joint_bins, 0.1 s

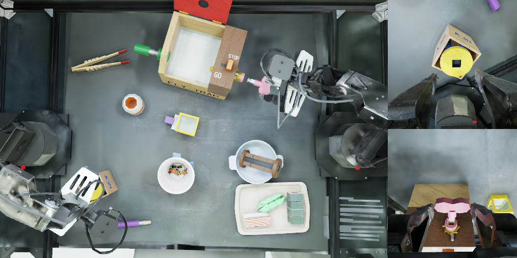R joints -38 -25 48 19 36 -31, 156 -193 142, 16 52 -84, -96 30 0, 53. L joints -31 -19 33 0 78 -2, -122 266 161, 2 2 -100, -86 51 -1, 50. Camera -8 -1 910, 6 0 -100, 1 -100 0

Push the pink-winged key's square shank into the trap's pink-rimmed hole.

128 128 127 127 129 129 160 128 128 128 128 128 128 198
